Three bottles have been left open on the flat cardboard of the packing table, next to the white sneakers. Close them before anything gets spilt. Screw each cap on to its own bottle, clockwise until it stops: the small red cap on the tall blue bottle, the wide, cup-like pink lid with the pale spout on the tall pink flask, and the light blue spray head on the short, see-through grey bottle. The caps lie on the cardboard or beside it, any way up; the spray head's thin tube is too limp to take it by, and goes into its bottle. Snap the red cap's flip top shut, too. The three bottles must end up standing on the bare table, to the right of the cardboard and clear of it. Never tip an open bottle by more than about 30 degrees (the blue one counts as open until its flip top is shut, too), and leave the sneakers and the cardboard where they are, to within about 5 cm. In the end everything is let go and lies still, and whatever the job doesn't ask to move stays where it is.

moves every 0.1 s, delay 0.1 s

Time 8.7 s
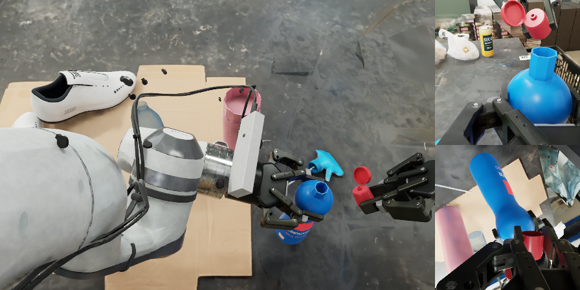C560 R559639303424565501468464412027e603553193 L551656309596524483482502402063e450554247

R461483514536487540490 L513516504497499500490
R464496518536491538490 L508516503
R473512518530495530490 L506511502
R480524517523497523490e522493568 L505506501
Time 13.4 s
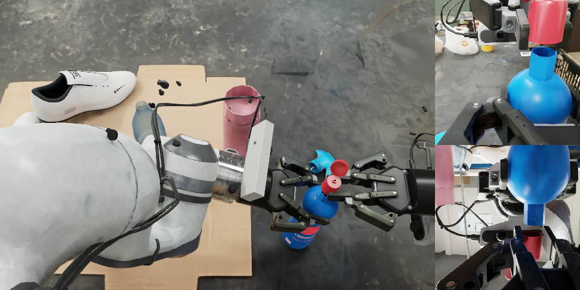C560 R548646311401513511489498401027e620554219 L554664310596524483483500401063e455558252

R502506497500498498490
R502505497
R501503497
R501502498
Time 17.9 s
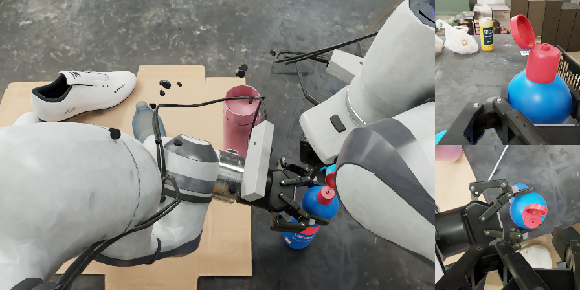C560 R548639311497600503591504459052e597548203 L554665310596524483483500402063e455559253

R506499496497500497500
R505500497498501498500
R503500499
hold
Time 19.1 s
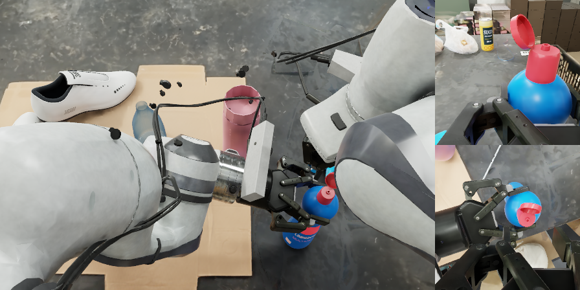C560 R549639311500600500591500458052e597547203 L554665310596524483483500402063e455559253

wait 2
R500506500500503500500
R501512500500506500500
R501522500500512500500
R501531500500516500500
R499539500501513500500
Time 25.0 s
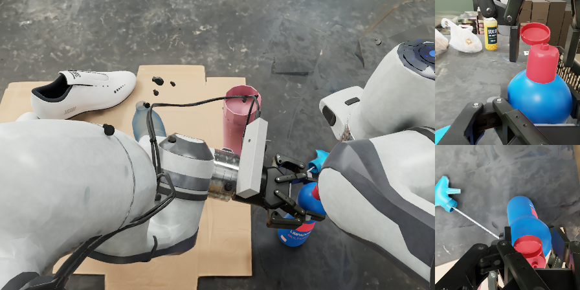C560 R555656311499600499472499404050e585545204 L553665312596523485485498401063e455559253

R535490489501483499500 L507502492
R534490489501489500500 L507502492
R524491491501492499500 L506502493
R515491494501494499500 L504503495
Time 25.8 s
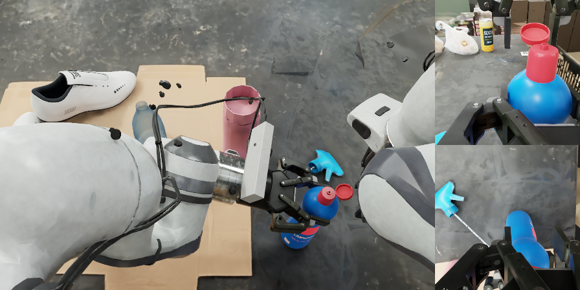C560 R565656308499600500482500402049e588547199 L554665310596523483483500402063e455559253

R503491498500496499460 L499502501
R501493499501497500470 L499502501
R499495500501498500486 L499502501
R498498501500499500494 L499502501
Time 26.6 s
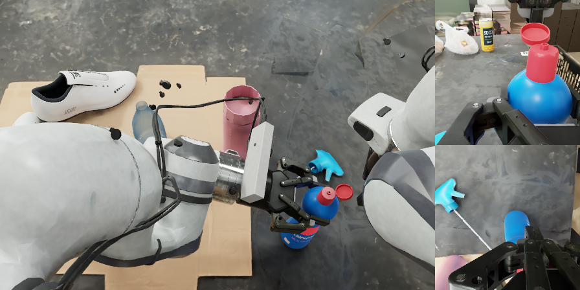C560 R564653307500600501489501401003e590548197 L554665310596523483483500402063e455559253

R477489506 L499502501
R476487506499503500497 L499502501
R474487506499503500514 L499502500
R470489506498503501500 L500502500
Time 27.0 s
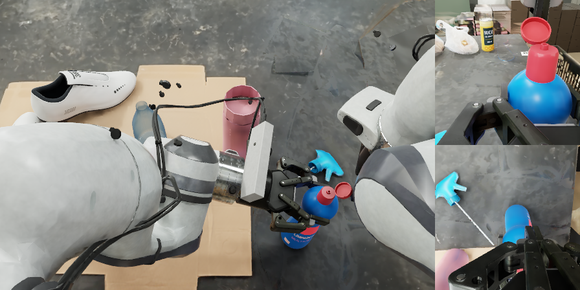C560 R561650308501600502489502401002e590548197 L554665310596523483483500401063e455559253

R468495505498504501500 L500502500
R466500505498504502489 L499502500
R468509505497504502486 L499502500
R469516506497504503487 L499502500
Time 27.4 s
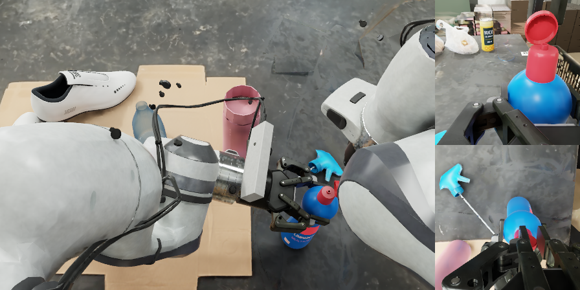C560 R555646309502600503490503401009e590548198 L554665310596523483483500401062e455559253

R475518507497504503500 L499502500
R480519508497504503500 L499502500
R484516507498504503500 L499502500
R485512507498504503497 L499502500
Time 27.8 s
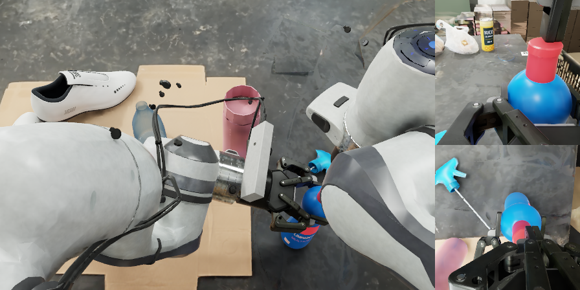C560 R552649309503600502490502401003e589547200 L554665310596523483483499401062e455559253

R486510506498504503514 L500502499
R486507506498504503500 L500502499
R486494506498504503500 L500502499
R486481505498504503489 L500502499
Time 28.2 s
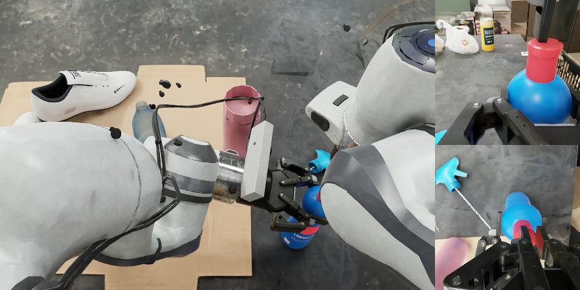C560 R552648309503600502490502401017e589547201 L554665310596523483483499401062e455559253

R486473504498504503486 L499502499
R487471503498504503487 L499502499
R487480501498504503500 L499502499
R487490499499504504500 L499502499
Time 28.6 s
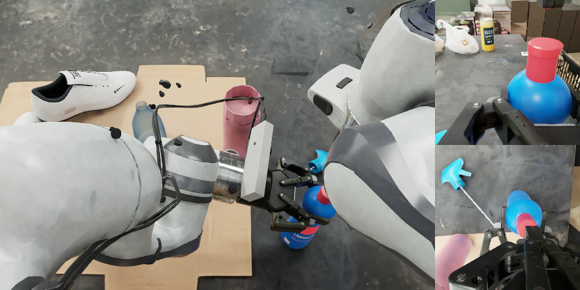C560 R551641311503600501490502401003e589547200 L554665310596523483483499401062e455559253

R488498498499504504500 L499502499
R488502497498504503497 L499502499
R488503497498504503514 L499502499
R488503497498504503500 L499502499
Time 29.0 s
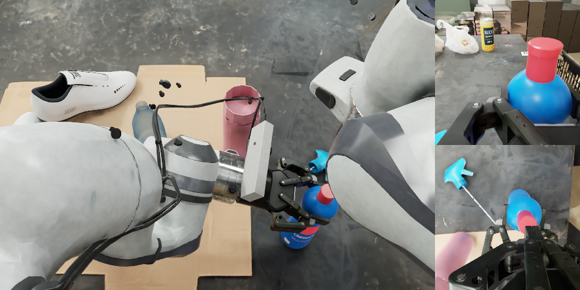C560 R551639311502600501489502401000e589547200 L554665310596523483483499401062e455559253

R490503498499503503500 L499502499
R494503500499502502489 L499502499
R498503501499501501486 L499502499
R500503502500501500487 L499502499
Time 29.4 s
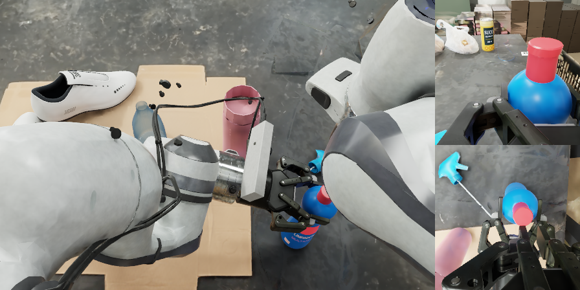C560 R548639310500600500487500401009e589547200 L554665310596523483483499401062e455559253

R501503503 L499502499
R501503503 L499502499
R501502502 L499502499
R500502502 L499502499
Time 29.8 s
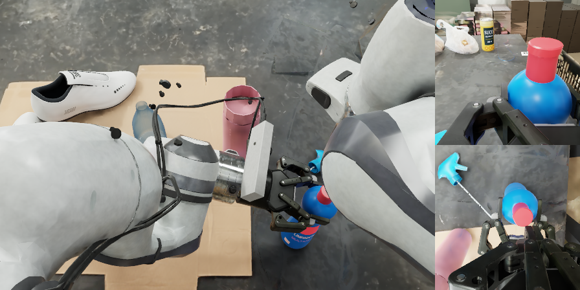C560 R548639310500600500486500401003e589547200 L554665310596523483483499401062e455559253

R499501502 L499502499
R499500502 L499502499
R499500502 L499502499
L499502499
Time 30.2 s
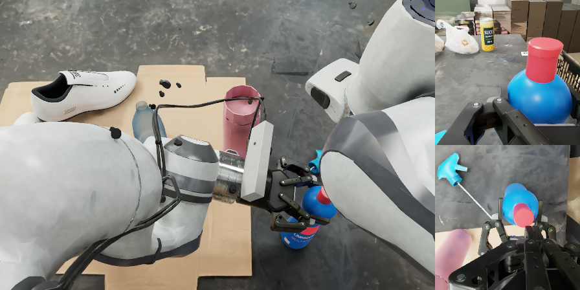C560 R548639310500600500486500401003e588547200 L554665310596523483483499401062e455559253

L499502499
L499502499
L499502499
R500495501 L500501500501500500526
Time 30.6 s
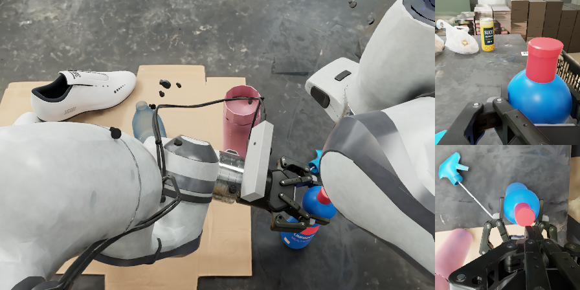C560 R548639310500600500486500401003e588547200 L554665310596523483483499401062e455559253

R500490502499502501497 L500500500501500500526
R499488510499508504540 L498500499501500500526
R499487516499514506540 L497498497501500500521
R499492524497526511540 L493490498501500498508
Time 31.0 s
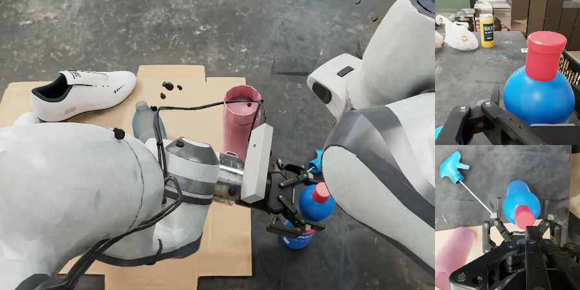C560 R548638311498600501482501402007e588547201 L554668310595525483483498401084e456559253

R498498530495535516540 L488484500502500498500
R498506535491544520540 L477478503502500497500
R498511537488550522540 L466475505502500497500
R498514538484552523536 L448469508502500497500
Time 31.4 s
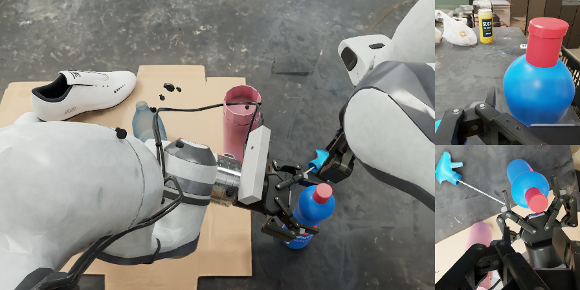C560 R546638319480598500448490415058e586545205 L552670310595526483483498401088e455560254

R497515537481552523524 L434461508502500497500
R496515537477551523511 L424459511504500503500
R496515536474550523500 L419459513506500510500
R495516537470548523500 L421461512507500517480
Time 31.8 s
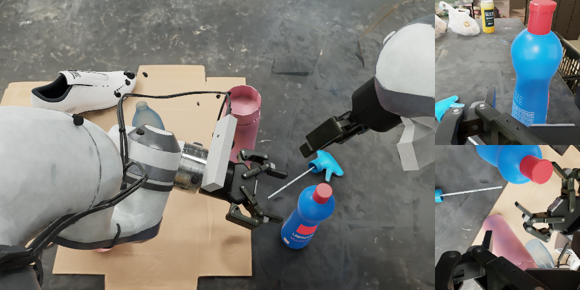C560 R544643330452588500418455465088e585543218 L530669317592534482481499402088e448557253

R495517537467546523500 L425465511509500522480
R494517536464543523500 L428471508510500525480
R494517534461540524500 L430475504510500526500
R493516534458537524500 L429480500510500525500
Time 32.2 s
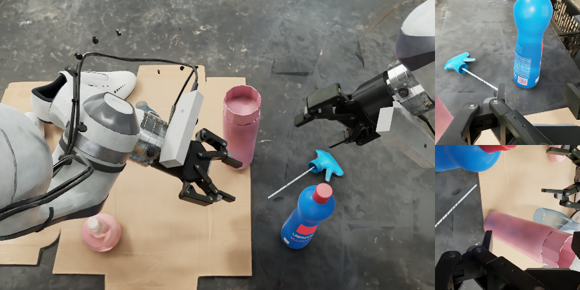C560 R543648338434575501426435517088e583544232 L510667323580557483479502402068e441551246

R492516534456534525500 L427483498509501525500
R491516534453531525500 L426487493509501525500
R490517534452528525500 L425489490508501525500
R489518533450524524500 L426491485508501524500
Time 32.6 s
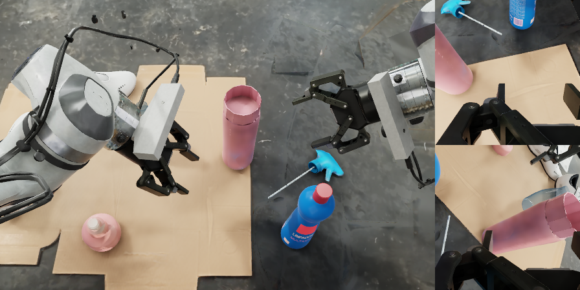C560 R540654347416555500461440570088e581548250 L487668326557581488475503403068e435547237

R488519532449521524500 L426493480508501524500
R484518530453516521500 L426497474508502523500
R482518528458512519500 L427499470507502523500
R479513521470507514500 L430505464507502523500
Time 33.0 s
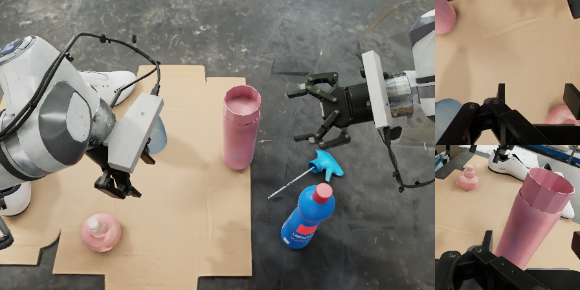C560 R536660356406533500492478597088e580557269 L464671325530595493470502405068e431545231

R477508514480503510500e500520526 L432509460507501523500
R484501507489501506500e502510512 L443516459506501518500
R491494503494500503500 L451521458505500513500
R498490502497500502500 L467522465503500507500
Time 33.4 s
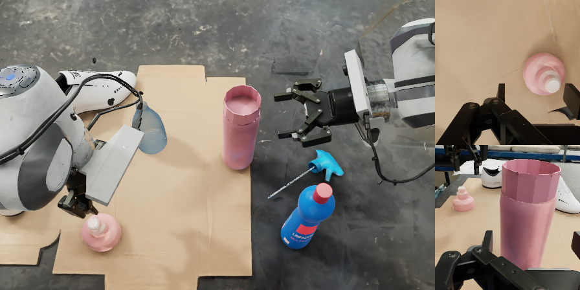C560 R529666360403523498498499600088e579564278 L441679317502600498466499406068e428544225

R501490501 L478520472502499503500
R500491500 L490510481
R499492499 L495502488
R499492498 L497497492
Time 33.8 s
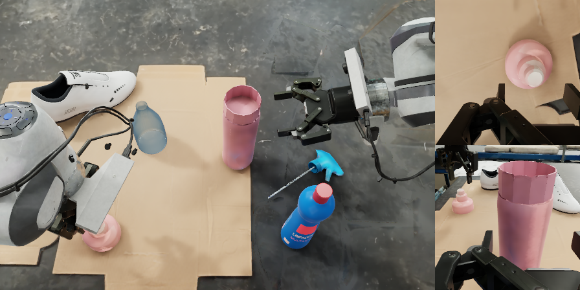C560 R530665361403523499499500600088e580564278 L437685312500600499466499406068e428544224

R499493498 L497496493
R500495498 L497496493
R500497498 L497496493
R501499498 L497496493
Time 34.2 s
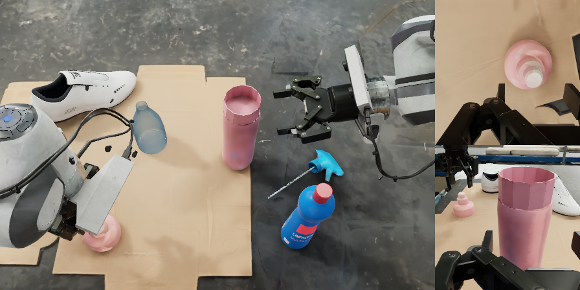C560 R529663361403522498498501600088e580564278 L437685312499600499466499406068e428544224

R501500498 L498495494
R501501498 L499494495
R501501498 L500494496
R501501498 L501494497
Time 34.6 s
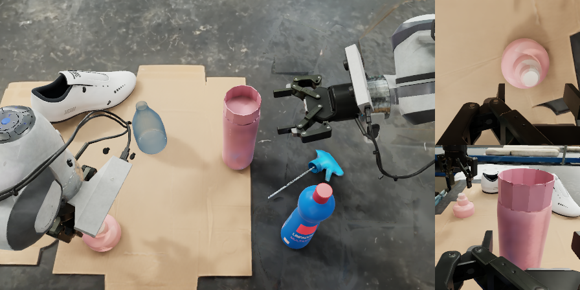C560 R529663361402522498498500600088e580563278 L436686311499600499467499405068e427544224

R501501498 L501496497
R500501498 L500498498
R500501498
R500501498
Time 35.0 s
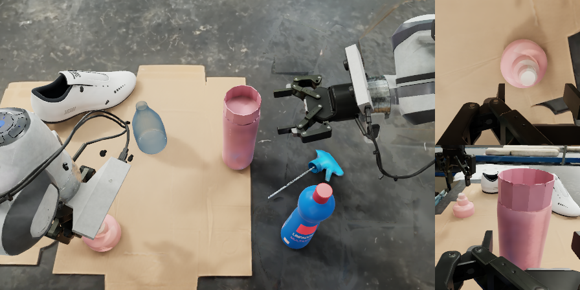C560 R529663361402522498498501600088e580563278 L436684310500600500467500405068e427543221

R500501498
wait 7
L500501502
L500501502
R493502501 L501508503
R485503502 L503516503
R470507503 L503532503
R456510504 L504546504500501500500
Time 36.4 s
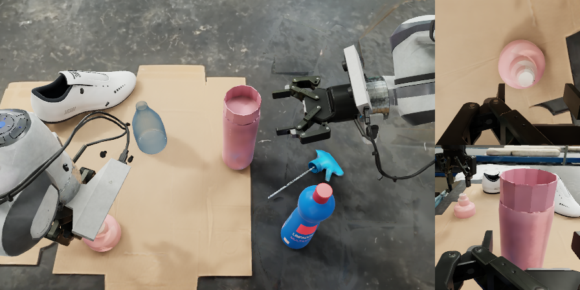C560 R527663360403522497497501600088e579563278 L436686309500600499467499405068e427544224

R451513507 L504551504
R451514508 L504550503
R462513509500503500500 L505536503
R473512510500504500500 L505522504
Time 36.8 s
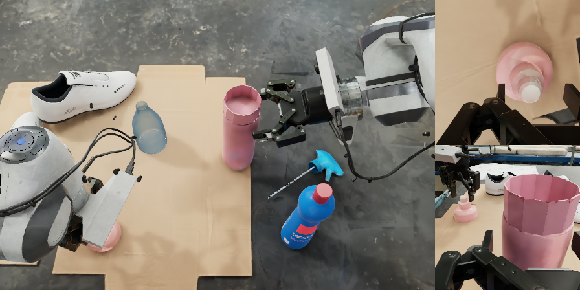C560 R515665359403523495495500600088e575563278 L435697309498600499467498406068e430546233

R483511510500504501500 L505510506502501497500
R488510509500504501500 L506503507502501497500
R491510507499504501500 L506502506502500497500
R492510505500503501500 L505502505502500498500
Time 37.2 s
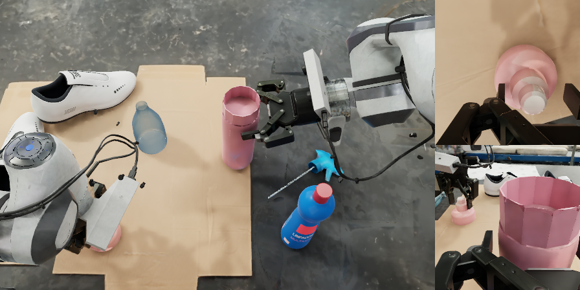C560 R511665359403523495495500600088e573564278 L436701309498600498466498406068e431547238

R492509505500503501500 L504502504
R493509505500503501500 L503503502
R493509506500503501500 L503503500
R493509506500503501500 L502503499
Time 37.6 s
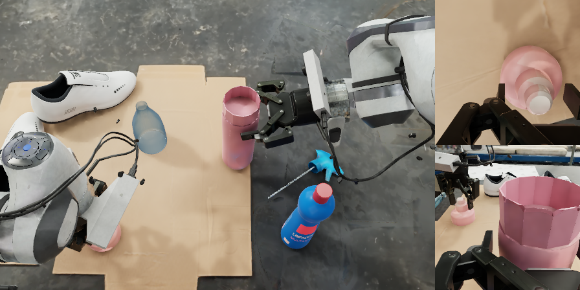C560 R511665359403523495495500600088e573564278 L437701311500600500466500406068e432547238

R493509506500503501460 L501502499500500500460
R493509506500503501460 L499501500500500500460
R494509505500502500460 L499500500500500500460
R495509504500501500460 L498499500500500500460
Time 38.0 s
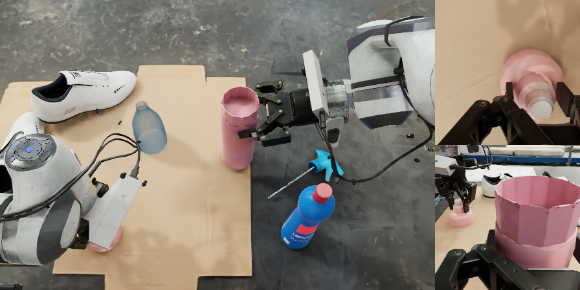C560 R510665359403522497497501600082e573564278 L437701310500600500466500406047e432547239

R495509503500501500460 L499499501500500500460
R496509503501501500460 L499499501500500500460
R497503503 L499493501500500500460
R499497503 L499487501
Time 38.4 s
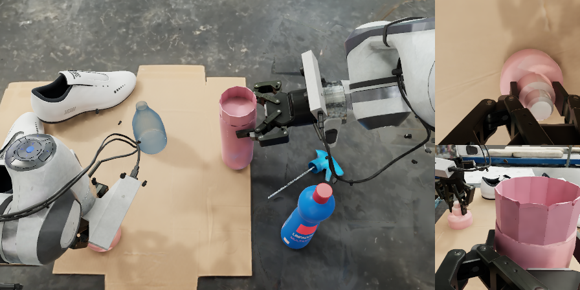C560 R509665359402521497497501600082e573564278 L437701310500600500466500406043e432547238

R500487503 L500473500
R500476503 L501461499
R507468502 L514441503499502500490
R514461500501501499490 L526426507500504500490
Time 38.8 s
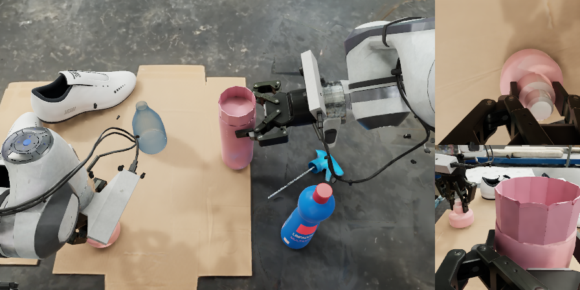C560 R509665359402522497498501600082e573563278 L437698312500600500466500406043e431546236

R531455495500503500490 L544419512501507501490
R547451488500504500490 L557419515501508502490
R566453477500506500490 L566427516500508503490
R579454467499507501490 L570434516500507503490
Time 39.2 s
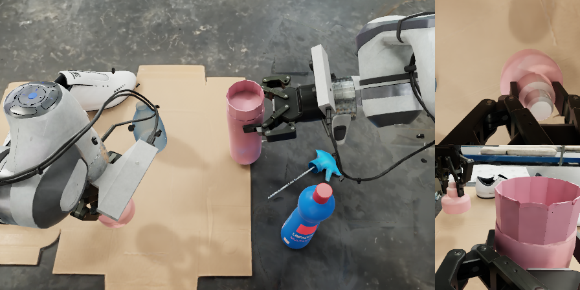C560 R517661360403524503503499600082e576559272 L454674318503600500458502409043e430544224

R583458456499508502490 L572442516500506504490
R582461448500508503490 L574446515499506503490
R576466440501507503490 L576450513499505503490
R570469435502507504490 L578453513498504503490
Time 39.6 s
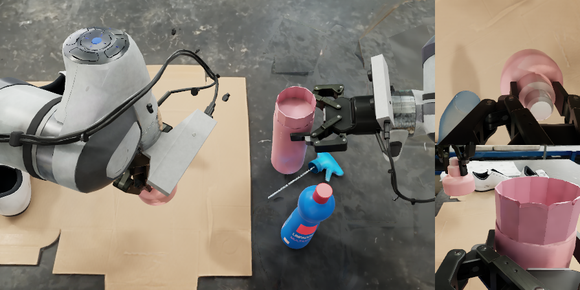C560 R540658352404526512513501599082e583553264 L475659322503600502450503414043e432544222

R562473432502506504490 L581458512498503503490
R557475431502506504490 L583460511497502503490
R548477434503505504490 L585462509498502503490
R540479437503505504490 L586463507498501503490
